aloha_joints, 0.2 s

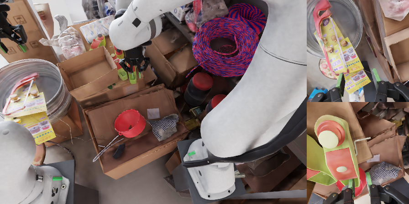R joints 6 19 20 -132 -5 137 39, 409 -85 51, -22 -6 -97, -12 -99 9, 27. L joints 25 -2 -18 -137 -1 134 10, 484 369 186, -1 0 -100, 0 -100 0, 59. Camera -106 -7 718, 47 -17 -87, -19 -98 9
[0.440, -0.040, -0.306, -2.383, -0.019, 2.342, 0.167, 0.68, 0.111, 0.323, 0.350, -2.311, -0.093, 2.395, 0.687, 0.31]

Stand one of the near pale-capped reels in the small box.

[0.440, -0.040, -0.306, -2.383, -0.019, 2.342, 0.167, 0.67, 0.115, 0.329, 0.347, -2.318, -0.102, 2.413, 0.697, 0.00]
